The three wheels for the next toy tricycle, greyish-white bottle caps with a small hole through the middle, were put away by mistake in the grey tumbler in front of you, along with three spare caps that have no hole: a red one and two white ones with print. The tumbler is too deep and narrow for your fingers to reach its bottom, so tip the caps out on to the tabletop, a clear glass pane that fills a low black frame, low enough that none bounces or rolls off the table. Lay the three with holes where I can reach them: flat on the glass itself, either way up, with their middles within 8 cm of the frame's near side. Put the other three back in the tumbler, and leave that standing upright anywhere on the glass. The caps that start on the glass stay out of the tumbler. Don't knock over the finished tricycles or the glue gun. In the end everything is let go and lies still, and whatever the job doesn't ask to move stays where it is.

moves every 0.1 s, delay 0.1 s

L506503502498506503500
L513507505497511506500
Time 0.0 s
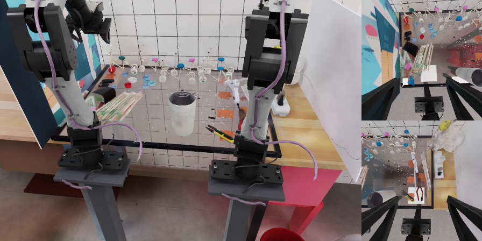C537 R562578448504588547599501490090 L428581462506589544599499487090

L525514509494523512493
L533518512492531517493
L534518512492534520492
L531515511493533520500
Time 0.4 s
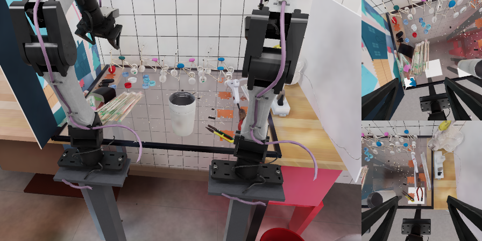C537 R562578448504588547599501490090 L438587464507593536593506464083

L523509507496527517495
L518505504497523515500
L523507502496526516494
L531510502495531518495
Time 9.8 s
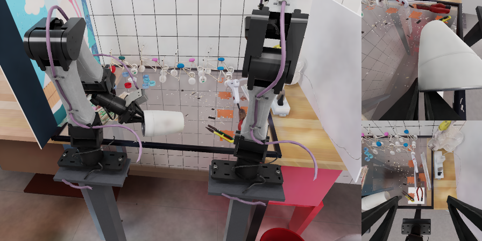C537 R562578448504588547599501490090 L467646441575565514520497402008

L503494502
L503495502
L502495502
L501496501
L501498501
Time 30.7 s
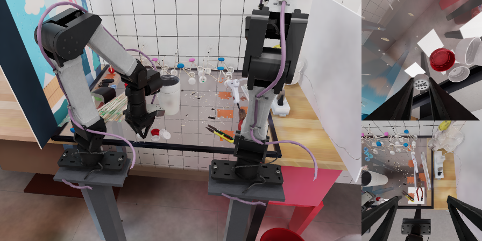C537 R562578448504588547599501490090 L462657430501600498571498430027

L499502499500500500492
L499487499
L499472499
L500445500
L501423502
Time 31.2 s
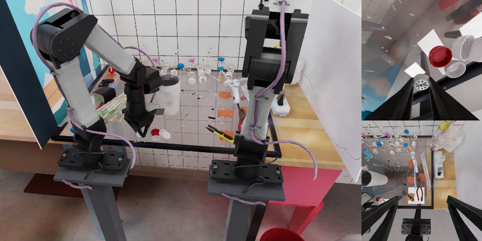C537 R562578448504588547599501490090 L462653430501600499571498430027

L506415510498509502490
L507418514496517504490
L512432524494528507490
L516443533493536508490
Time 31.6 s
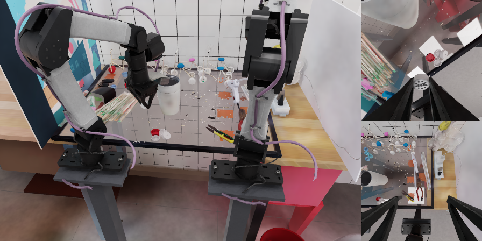C537 R562578448504588547599501490090 L469626439506600505565500424027

L523463544494541508490
L527477553495544507490
L526492550495541505490
L523500547496537504490
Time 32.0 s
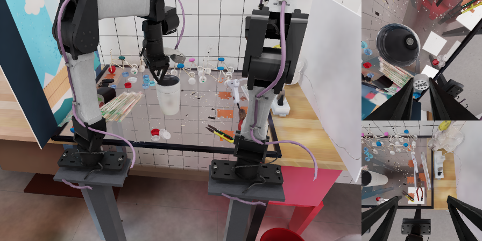C537 R562578448504588547599501490090 L480613456503600501534500406027

L514502533497528504490
L508501523497522503490
L503500512497515503490
L500500508497510502490
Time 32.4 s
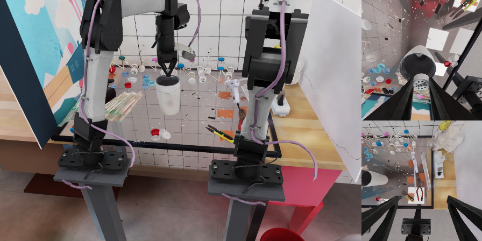C537 R562578448504588547599501490090 L487614467501600500509500400027

L497501504498506502490
L496501503498504502490
L496501502498503502490
L496501503498502501490
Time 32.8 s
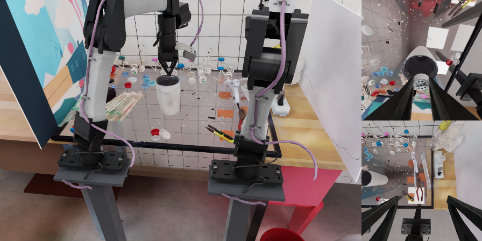C537 R562578448504588547599501490090 L487614468500600499503499400027

L496501503
L497501503
L497501502
hold
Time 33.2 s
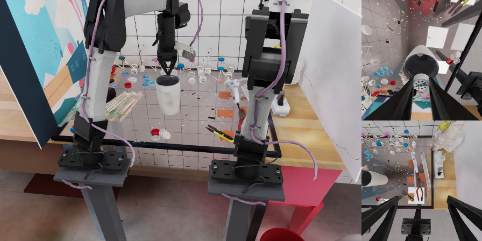C537 R562578448504588547599501490090 L486614469499600499502499400027

hold
hold
hold
hold
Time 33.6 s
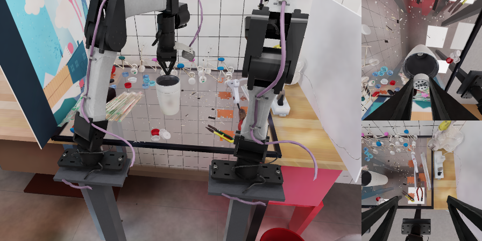C537 R562578448504588547599501490090 L486614469499600498501498400027

hold
L501511500
L501521500
L501533500
L502538501
L504531504
L506524506503500498490
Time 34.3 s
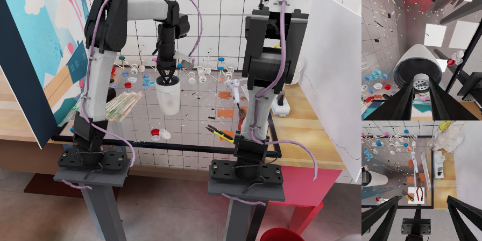C537 R562578448504588547599501490090 L485623468497600495501495400027

L506516506503500498490
L504514504
L502511502
L501509500
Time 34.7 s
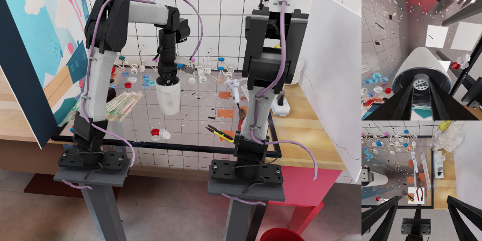C537 R562578448504588547599501490090 L486627469498600497501497400027

L501507499500500500514
L500506499500500500509
L500506498500500500506
L500506498
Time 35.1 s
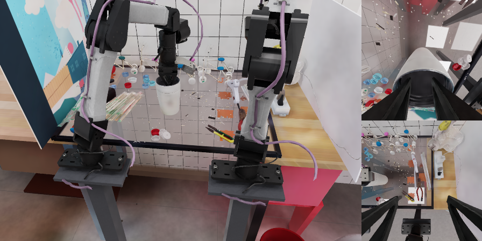C537 R562578448504588547599501490090 L486628470499600498501498400037

L500505498
L501502499
hold
hold
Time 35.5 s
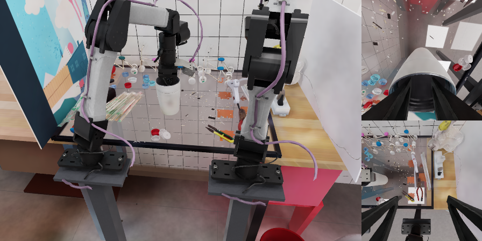C537 R562578448504588547599501490090 L486629469498600497501497400036

hold
L499486500
L499473500
L500454497
L500440495500502500500
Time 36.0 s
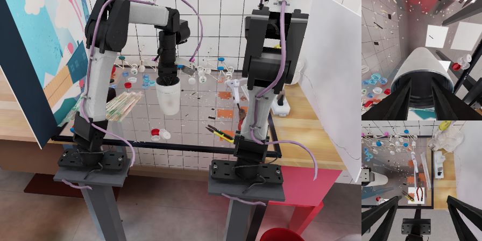C537 R562578448504588547599501490090 L486626470499600498501498400036

L498451476499510501505
L494468457497518502505
L493487434496529503511
L495491426498535502508
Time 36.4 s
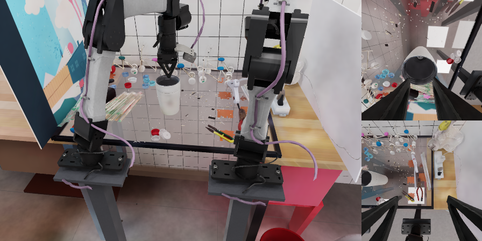C537 R562578448504588547599501490090 L487615465499600498492498400041

L498504428500538499510
L502516435502538497506
L504537446503534496500
L507551456503530496500
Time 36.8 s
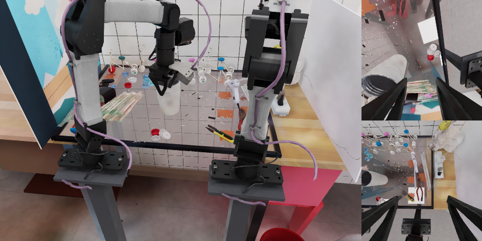C537 R562578448504588547599501490090 L484619439494600495456493410052

L510552470504523495500
L513546480504519493500
L516531492505512491496
L515521499505508491500
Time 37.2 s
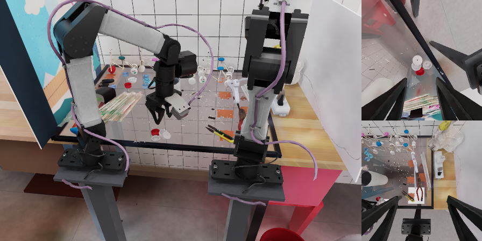C537 R562578448504588547599501490090 L483637425491599494436490424052

L514511504504504493495
L511507504503503494500
L509503502502502496500
L505502500501502498500
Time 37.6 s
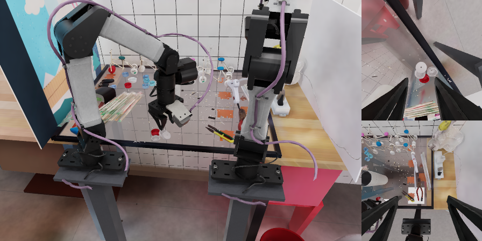C537 R562578448504588547599501490090 L485642426497600498433496426048

L503500499
L502500499
L501500498
L501499498
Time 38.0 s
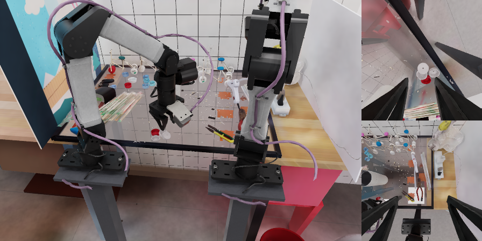C537 R562578448504588547599501490090 L486642426498600499433498426048

hold
hold
hold
hold
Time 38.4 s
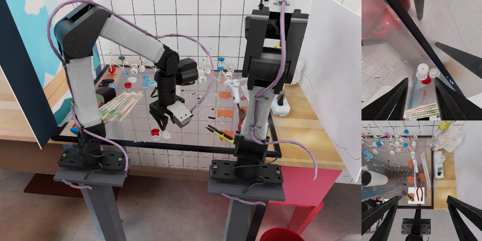C537 R562578448504588547599501490090 L487642426498600499432498427048

L500500499500495500500
L500500499500490500500
L500505498500486500505
L500510499500483500505
L500518499500487500500
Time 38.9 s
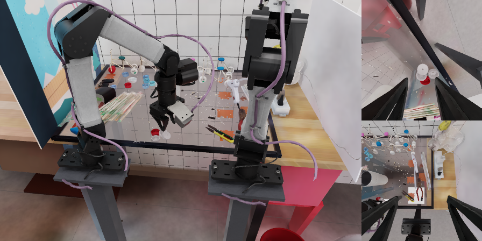C537 R562578448504588547599501490090 L487643425498600499437498423050

L501524500500490500500
L502526501500494499500
L503524502501496498500
L504517502501497498500
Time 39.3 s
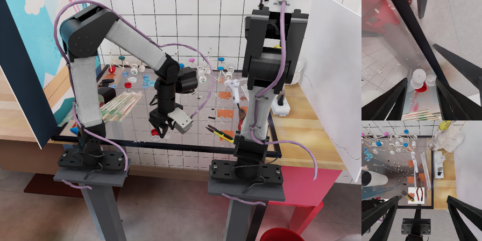C537 R562578448504588547599501490090 L485650424496600497442495418051

L503512502501497497500
L503506502501497498500
L502504502501497498500
L503502502501497499500
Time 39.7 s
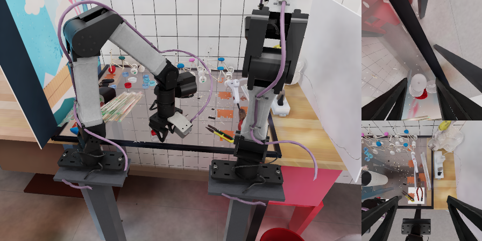C537 R562578448504588547599501490090 L485653424497600498443497418051

L502502502
hold
hold
hold
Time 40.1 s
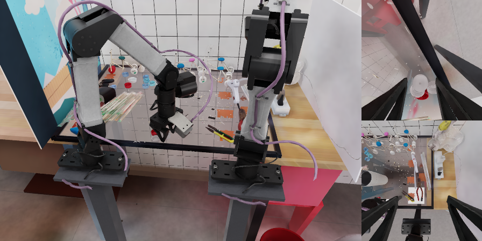C537 R562578448504588547599501490090 L486653425498600499443498418051

hold
hold
hold
hold
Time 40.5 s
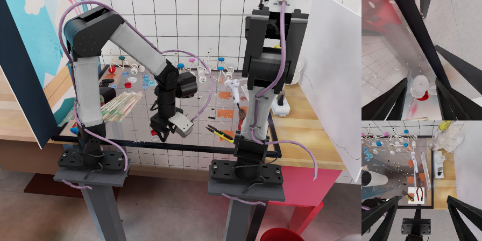C537 R562578448504588547599501490090 L486654425498600499445498417051

L499500500500500500468
L499501500500500500468
L499501500500500500482
L500501500500500500491
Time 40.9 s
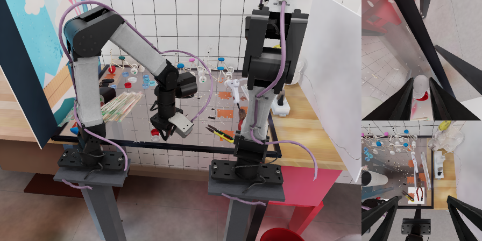C537 R562578448504588547599501490090 L486654425498600499445498417028

L500501500500500500491
L500501500500500500492
L500488500
L500475500
L506465500
L516455502
L533466503
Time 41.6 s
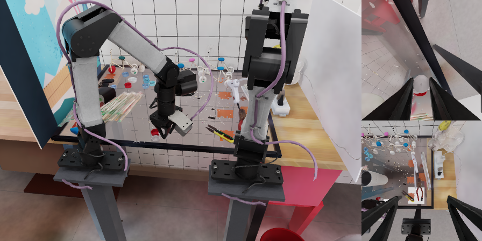C537 R562578448504588547599501490090 L486650425496600498445496417028

L541481501
L532503498
L519519498
L508521499
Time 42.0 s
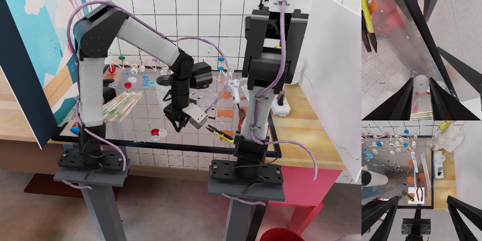C537 R562578448504588547599501490090 L497646425498600499444497417028

L507518501
L506514501
L505510501
L505504501501501498515
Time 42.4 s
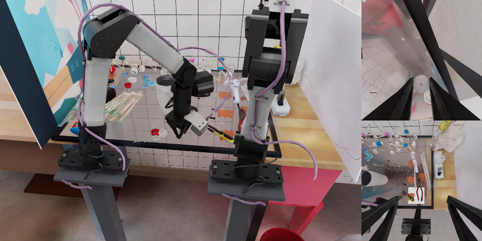C537 R562578448504588547599501490090 L498653425496600498445496416028

L505501500501501498515
L503499500501501499511
L503499500
L502498500
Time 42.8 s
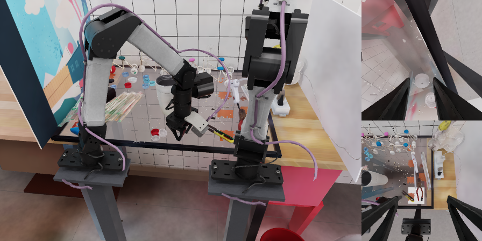C537 R562578448504588547599501490090 L499654426498600499445497416042

L502498499
L502498500
L501498500
L501487501
L501476501
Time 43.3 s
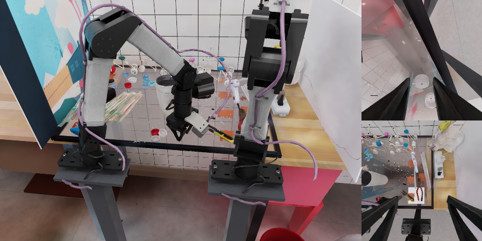C537 R562578448504588547599501490090 L499654425497600499444497417042

L494466502
L489458504
L475465506500501498500
L466476507500503499500
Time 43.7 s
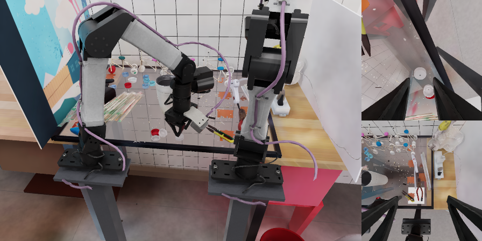C537 R562578448504588547599501490090 L497647425498600499444498417042

L465488507499503500500
L468496502499504502500
L480497500499504501500
L487496500500503500500
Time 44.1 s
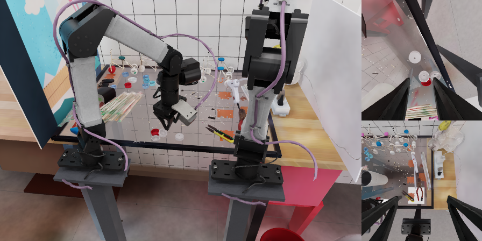C537 R562578448504588547599501490090 L488643427498600499444498417042

L492495501
L494495501
L495496501
L495496501
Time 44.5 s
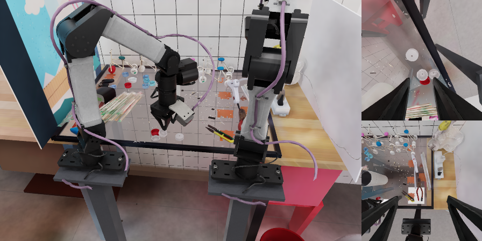C537 R562578448504588547599501490090 L487643427497600499442497418042

L496496500
L497498500
L498500499
hold
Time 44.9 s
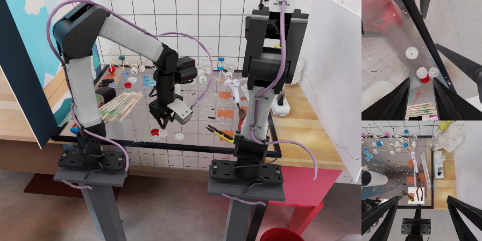C537 R562578448504588547599501490090 L486642427498600499442498419042

hold
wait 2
L495502506500501500507
L489505512500501500507
L489514511500501500505
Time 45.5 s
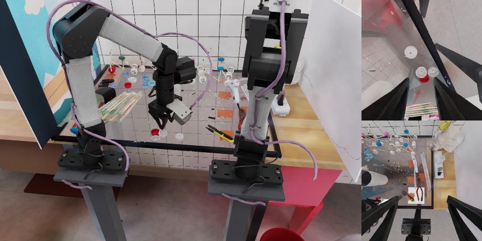C537 R562578448504588547599501490090 L484642428497600499442497419046

L495522508
L502526504501503498500
L506529504501502498500
L506524503
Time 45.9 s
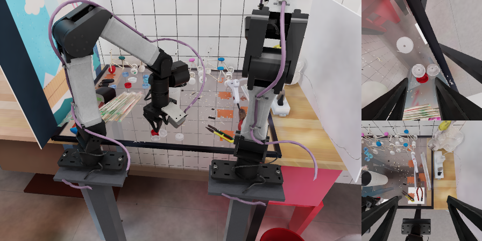C537 R562578448504588547599501490090 L480648429496600498442496419049

L505519502
L506511503
L505507502
L505505502
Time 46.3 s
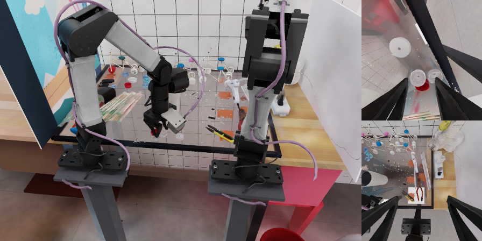C537 R562578448504588547599501490090 L480652429497600498441497419049

L504505501
L503505501
L503505500
L502504500
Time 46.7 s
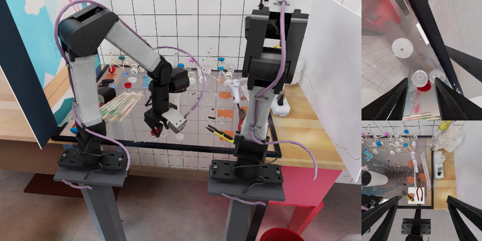C537 R562578448504588547599501490090 L481653429498600499441498419049

L502503500
hold
hold
hold
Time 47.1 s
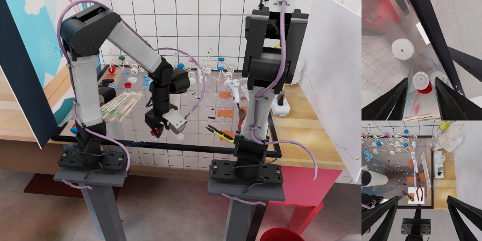C537 R562578448504588547599501490090 L481654430498600499441498419049

hold
hold
L502501498500500500470
L503502497500500500470
L503502498500500500483
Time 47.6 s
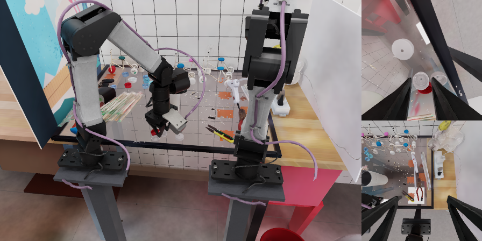C537 R562578448504588547599501490090 L481654430498600499441498419032

L502501498500500500491
L503501498500500500491
L503501498500500500491
L502490498
L502480498
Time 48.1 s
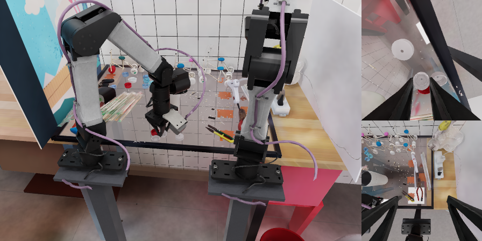C537 R562578448504588547599501490090 L481654430497600499441498419028

L490474500
L479470503
L457475506
L437485506
